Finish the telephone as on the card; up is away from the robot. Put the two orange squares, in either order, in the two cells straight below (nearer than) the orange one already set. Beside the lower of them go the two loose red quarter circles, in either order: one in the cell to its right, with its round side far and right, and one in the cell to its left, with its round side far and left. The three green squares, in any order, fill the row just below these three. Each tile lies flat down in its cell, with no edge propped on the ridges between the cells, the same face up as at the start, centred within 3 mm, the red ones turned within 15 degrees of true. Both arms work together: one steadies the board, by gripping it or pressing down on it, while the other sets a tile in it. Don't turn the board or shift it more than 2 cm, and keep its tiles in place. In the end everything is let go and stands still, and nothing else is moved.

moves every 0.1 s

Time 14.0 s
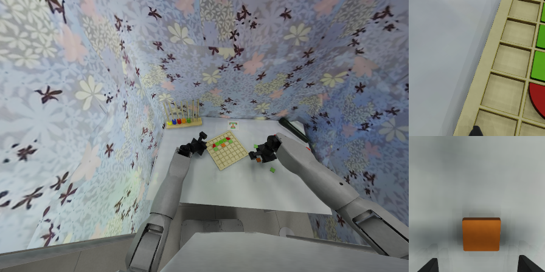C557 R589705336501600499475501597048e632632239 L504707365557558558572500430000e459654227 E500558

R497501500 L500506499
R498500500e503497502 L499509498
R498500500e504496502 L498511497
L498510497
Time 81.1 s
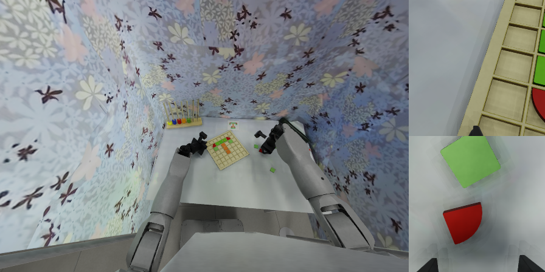C557 R598705351500600500570500572049e608644243 L504707366558555560571501430000e459654228 E500558

R484508507 L497511494
R481508507e471508506 L497511495
R487508504e470509503 L497511494
R488510500 L497511494
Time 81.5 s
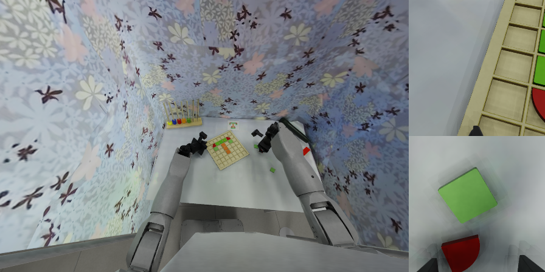C557 R594707354500600501570499571049e600645246 L504707366558555560571501430000e459654228 E500558

R491510498 L497511494
R498510498 L497511494
R500506499e485504499 L497511494
R499503499e486504499 L497511494
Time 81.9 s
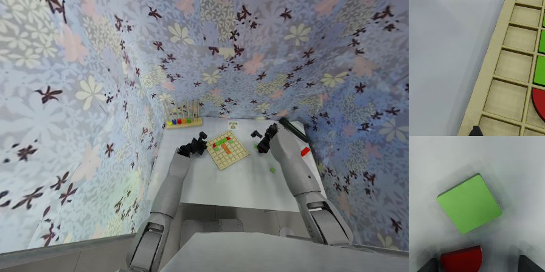C557 R596709354501600501570499571049e598646246 L504707366558555560571501430000e459654228 E500558

R492502498500501501467 L497511494
R491503497499500501467 L497511495
R496503497499500500480 L497511495
R499501499500500500494 L497511494
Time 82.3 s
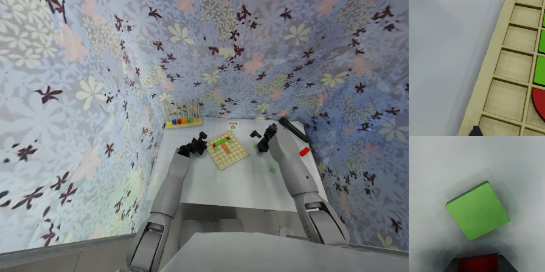C557 R594709354500600501570499572023e596647245 L504707366558555560571501430000e459654228 E500558

R500500499500500500494 L497511494
R500500499500500500494 L497511494
R499494499500500500504 L497511495
R498487499 L497511495
R493480500500495500500 L497511494
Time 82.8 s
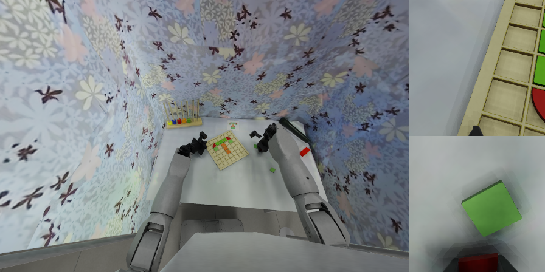C557 R592707353499600500569501572023e596647245 L504707366558555560571501430000e459654228 E500558

R489475502501489499500e498500501 L497511494
R479481502501485499500e491502501 L497511495
R467489503501484500500 L497511495
R457496500500482501500 L497511494
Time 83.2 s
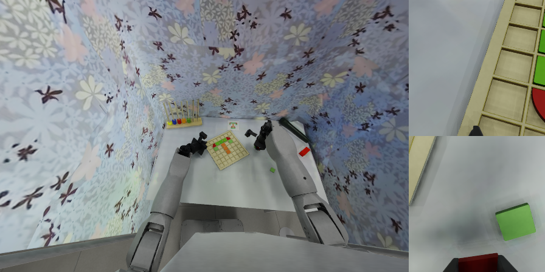C557 R583701352501600500553500585023e595647245 L504707366558555560571501430000e459654228 E500558

R459498500500482500500 L497511494
R464497502501483500500 L497511495
R465497502501483500500 L497511494
R464496504501482500500 L497511494
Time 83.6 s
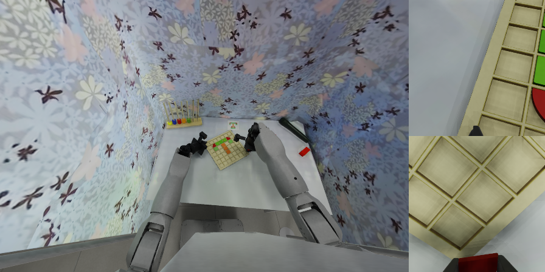C557 R568703350501600499531501595023e591648246 L504707366558555560571501430000e459654228 E500558

R464496504501482500500 L497511495
R467498504501483501500 L497511495
R472500504501485501500e503496510 L497511494
R484501504501490500500e508495509 L497511494
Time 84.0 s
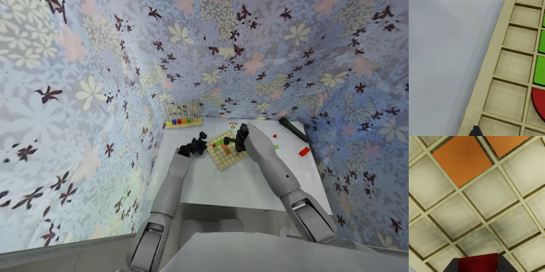C557 R553703350499600499508502600023e589647248 L504707366558555560571501430000e459654228 E500558

R492501504501490499500 L497511494
R497501506502490499500 L497511494
R494502505501490499500 L497511494
R493501502500494500500 L497511494
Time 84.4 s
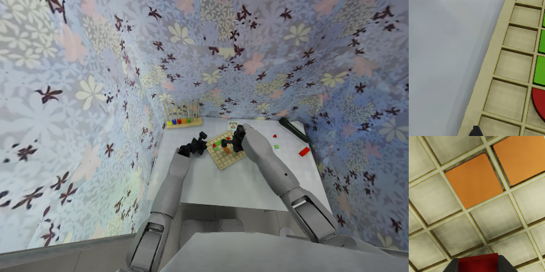C557 R551705350501600499496501600023e591646250 L504707366558555560571501430000e459654228 E500558

R494500502501493500500e509495507 L497511495
R494500503501491500500e511494508 L497511495
R498500504501490499500 L497511494
R501500506501493500500 L497511494
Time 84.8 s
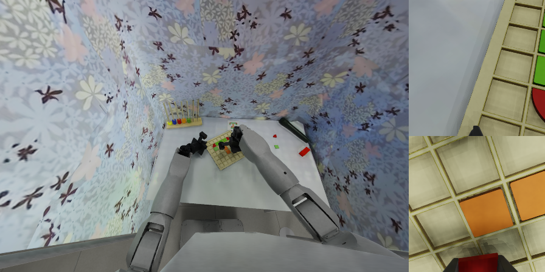C557 R548706350500600499484501599023e592645252 L504707366558555560571501430000e459654228 E500558

R498500505501493500500 L497511494
R496502503501492500500 L497511495
R497501502501495500500e507496506 L497511494
R500499503e507496505 L497511494
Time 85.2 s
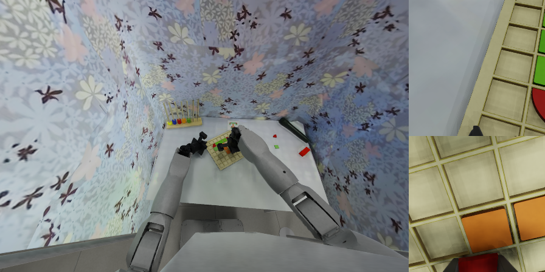C557 R545707349499600499476501597023e593645253 L504707366558555560571501430000e459654228 E500558

R505497505 L497511494
R505496506 L497511494
R504497505 L497511494
R502499503 L497511494
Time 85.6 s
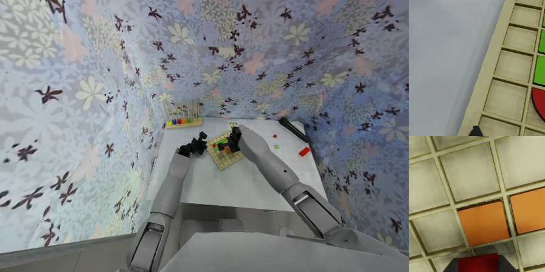C557 R546706350500600499476500597023e594644254 L504707366558555560571501430000e459654228 E500558

L497511495
L497511494
L497511494
L497511494
L497511494
L497511495
L497511495
R497501501500497500500e498500502 L497511494
R493503504500492500500e493499505 L497511494
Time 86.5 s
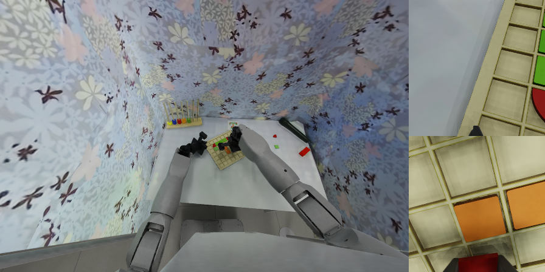C557 R547707351500600500474500597023e594644254 L504707366558555560571501430000e459654228 E500558

R491503506500491500500e491499506 L497511495
R491502503500495500500e493500504 L497511494
R493500500 L497511494
R497500499 L497511494
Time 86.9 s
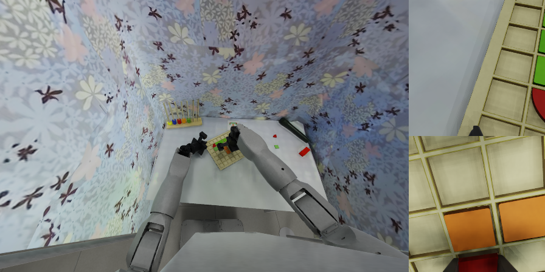C557 R545708352500600500469500595023e592644256 L504707366558555560571501430000e459654228 E500558

R498500499 L497511494
R498500499 L497511494
L497511495
L497511494
L497511494
L497511495
L497511495
L497511494
L497511494
L497511495
L497511494
R499500500500500500514 L497511494
R500500500500500500511 L497511494
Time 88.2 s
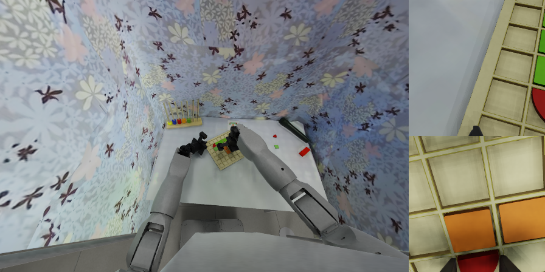C557 R545708352501600500468500595026e592644256 L504707366558555560571501430000e459654228 E500558

R500500500500500500507 L497511495
L497511494
L497511494
L497511494
R503487501 L497511494
R505474502 L497511494
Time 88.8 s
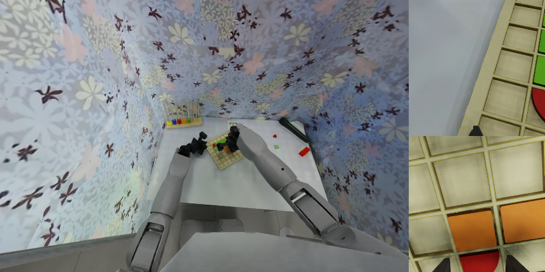C557 R544705352501600499467501595034e593643256 L504707366558555560571501430000e459654228 E500558

R517473507500500500516 L497511494
R531478513501500500516 L497511495
R536484514501500500509e528487510 L497511494
R538492512e530486509 L497511494
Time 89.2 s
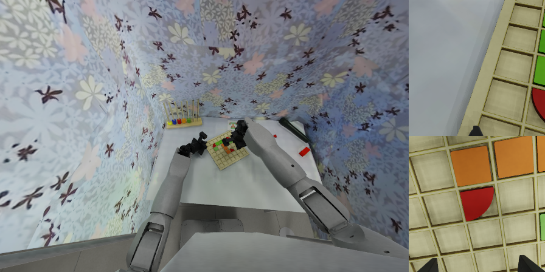C557 R553698355499600499467500594049e599641258 L504707366558555560571501430000e459654228 E500558

R540496514 L497511494
R538498514500500499500 L497511494
R537499513 L497511494
R537500514500499499500 L497511494
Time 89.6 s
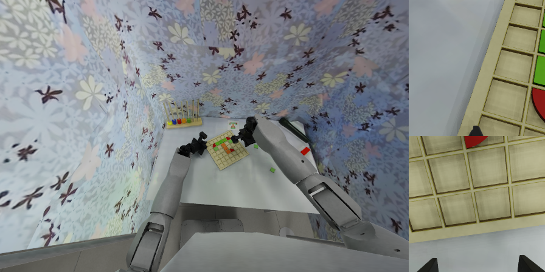C557 R566697360500600499465501594049e607637260 L504707366558555560571501430000e459654228 E500558

R537499514e521487508 L497511494
R539498514e522485508 L497511494
R542497515501500499500 L497511494
R539498514 L497511494
